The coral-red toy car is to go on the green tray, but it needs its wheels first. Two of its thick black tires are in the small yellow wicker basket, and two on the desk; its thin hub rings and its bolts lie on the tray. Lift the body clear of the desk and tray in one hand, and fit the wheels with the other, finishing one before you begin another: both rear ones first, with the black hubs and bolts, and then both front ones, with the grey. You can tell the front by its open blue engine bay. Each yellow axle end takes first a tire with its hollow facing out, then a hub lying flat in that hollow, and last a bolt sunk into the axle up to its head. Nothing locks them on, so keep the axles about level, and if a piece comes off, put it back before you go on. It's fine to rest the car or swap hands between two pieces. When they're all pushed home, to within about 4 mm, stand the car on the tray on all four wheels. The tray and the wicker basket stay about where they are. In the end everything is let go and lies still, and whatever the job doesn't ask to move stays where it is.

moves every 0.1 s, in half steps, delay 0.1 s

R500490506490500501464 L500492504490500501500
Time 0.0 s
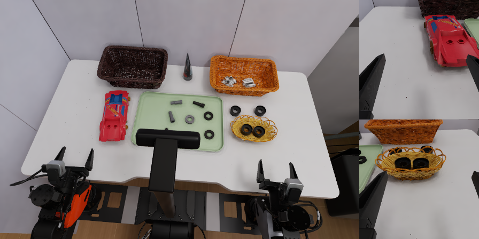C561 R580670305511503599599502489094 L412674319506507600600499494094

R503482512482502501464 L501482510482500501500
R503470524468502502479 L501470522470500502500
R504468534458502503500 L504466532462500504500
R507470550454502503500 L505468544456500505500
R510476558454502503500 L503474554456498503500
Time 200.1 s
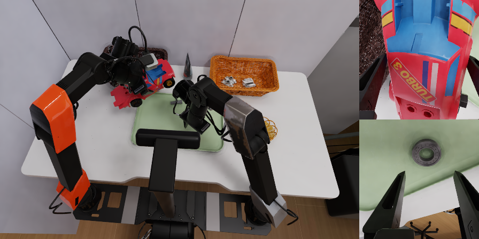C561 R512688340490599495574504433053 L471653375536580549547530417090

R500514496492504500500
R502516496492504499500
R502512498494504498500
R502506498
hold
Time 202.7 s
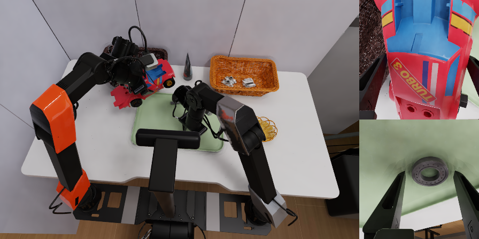C561 R511698340490599490571500430053 L471653375536580549547530417090

hold
hold
hold
R500500500500500500474
R500500500500500500474
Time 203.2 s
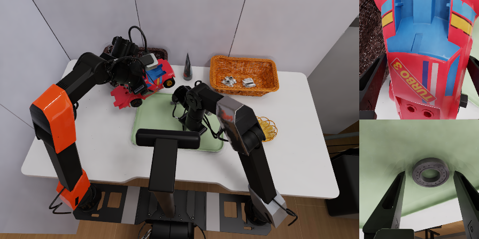C561 R511699340490599490571500430041 L471653375536580549547530417090

R500500500500500500486
R500500500500500500489
R500500500500500500489
R500500500500500500489
R502490500
R502480498
R504470498
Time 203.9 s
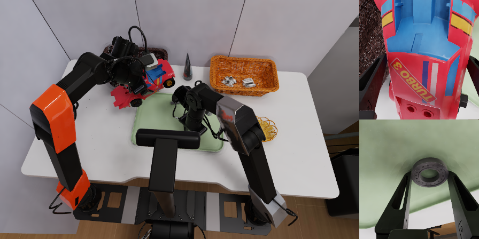C561 R511698340491599489571499430039 L471653375536580549547530417090

R504466500
R504466500
R504470498
R502478500
R500488502
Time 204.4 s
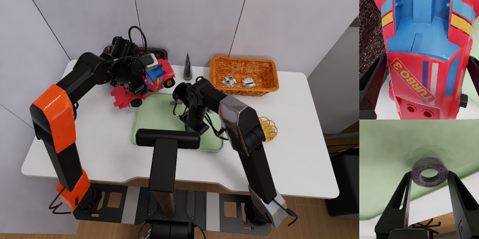C561 R512693339491599489571498430039 L471653375536580549547530417090

R500492502
R500494500
R500494500
R500494500
R500496500
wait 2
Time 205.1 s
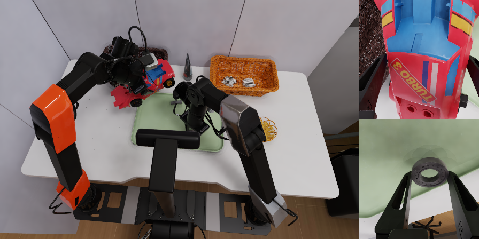C561 R512692339491599489571499430039 L471653375536580549547530417090

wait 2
R498496504508494500490
R497492508516490499490
R497486516526488498490
R495482516532484498490
R495478518534482498490
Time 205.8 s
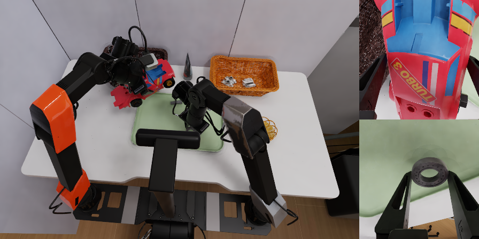C561 R511690342491600502576508435039 L471653375536580549547530417090

R495476518534480498490
R493476518534482498490
R493478516534482498490
R493478516536482496490
R493476518536484496490
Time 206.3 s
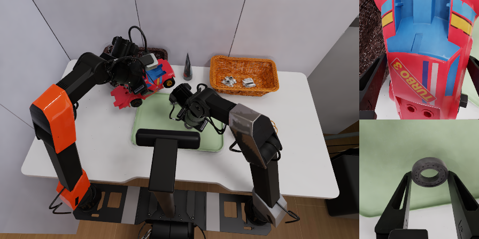C561 R510685349491594533586524455039 L471653375536580549547530417090

R491474517534482496490
R491474517534482496490
R491472517534484496490
R489472517534484496490
R489472517536484496490
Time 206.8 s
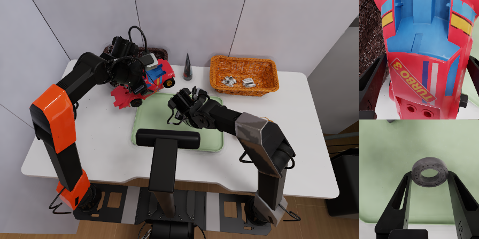C561 R507678355488580558593530478039 L471653375536580549547530417090

R489472515536484496490
R489470513534484496490
R487468513534486494490
R487468511534486494490
R485468509534486494490
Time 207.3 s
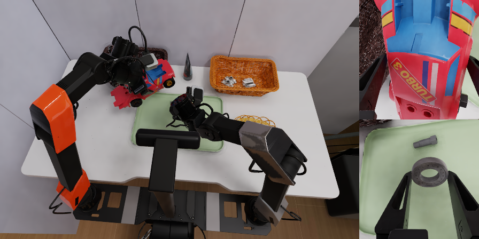C561 R503670359481559578596528502039 L471653375536580549547530417090

R487468509536486494490
R487466509536486496490
R486470507534488494490
R486472505534488494490
R482472503534488494490
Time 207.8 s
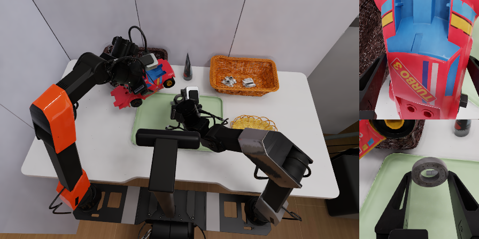C561 R499660362473533590596519522039 L471653375536580549547530417090

R484472503534490494490
R484472503534490494490
R484476505534488492490
R483488511528490492490
R483496517522494495490
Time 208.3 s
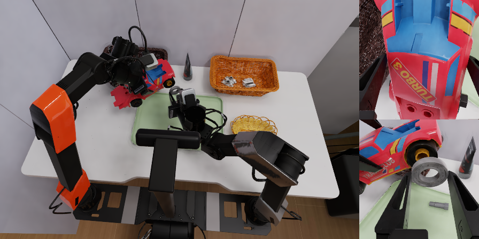C561 R495649363464505593593505536039 L471653375536580549547530417090

R487508517510496495490
R493516518
R495512518500500498490
R497508514
R499506510
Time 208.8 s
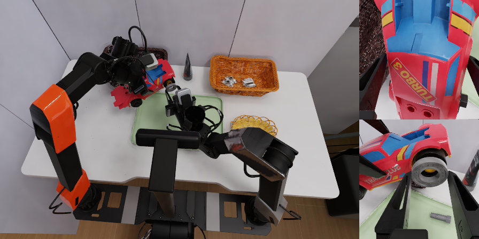C561 R493650366461502592592501538039 L471653375536580549547530417090

R500504506
R500502504
R500504504
R502504504
hold
hold
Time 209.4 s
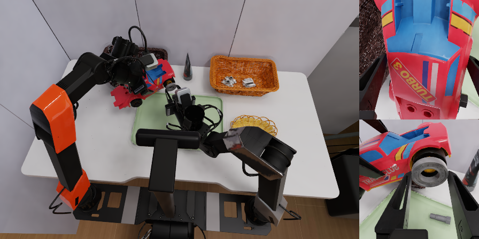C561 R493651366462502592592501538039 L471653375536580549547530417090

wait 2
R498502506502502500490
R495504510504504500490
R495506512
R495506512
R499504512
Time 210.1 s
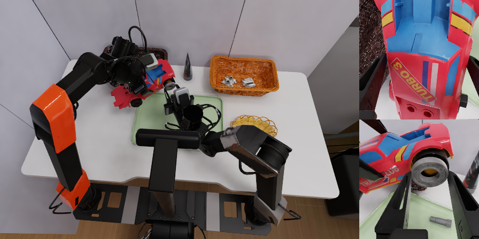C561 R491652368462500593593500538039 L471653375536580549547530417090

R501504510
R498504504
R494500500
R494498500
R492498500
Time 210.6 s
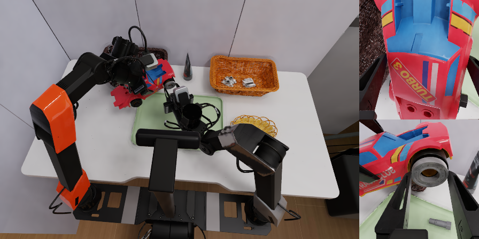C561 R491652370463500593593500537039 L471653375536580549547530417090

R496494502
R502492502
R502496502
R500504502
R498502502494500496490
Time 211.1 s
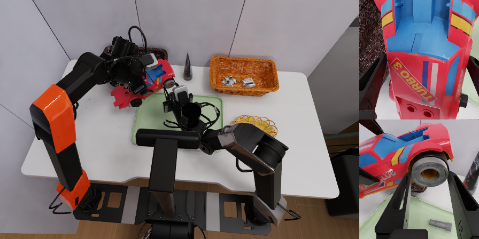C561 R491652370463500593593500537039 L471653375536580549547530417090

R498498500488500495490
R498494500486500495490
R500492502486500495490
R500492500492500499490
R502492500
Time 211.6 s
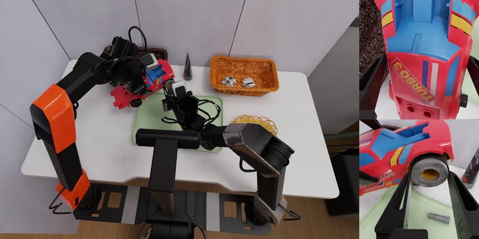C561 R491652371464511593593499536039 L471653375535580549547530417090

R500496498
hold
R500498500498500502514
R500498498498500502513
R500498498500500500509
